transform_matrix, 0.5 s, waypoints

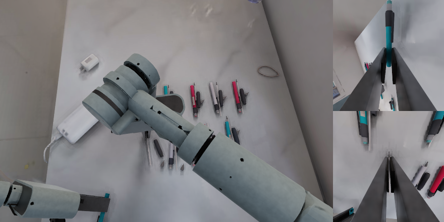R 585 -30 25, -1 6 -100, 15 -99 -6, 2. L 410 70 40, -13 -69 -71, 13 70 -70, 9. Camera 439 -73 580, 35 -2 -94, -2 -100 2
right matrix: 0.989 0.149 -0.009 0.585 0.150 -0.987 0.055 -0.030 -0.001 -0.056 -0.998 0.025; gripper: 0.002
left matrix: -0.982 0.130 -0.134 0.410 0.187 0.698 -0.692 0.070 0.003 -0.705 -0.710 0.040; gripper: 0.009

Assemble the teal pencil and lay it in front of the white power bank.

right matrix: 0.996 -0.075 0.042 0.567 -0.086 -0.838 0.539 -0.003 -0.006 -0.541 -0.841 0.034; gripper: 0.000
left matrix: -0.982 0.137 -0.129 0.412 0.188 0.696 -0.693 0.068 -0.005 -0.704 -0.710 0.043; gripper: 0.000
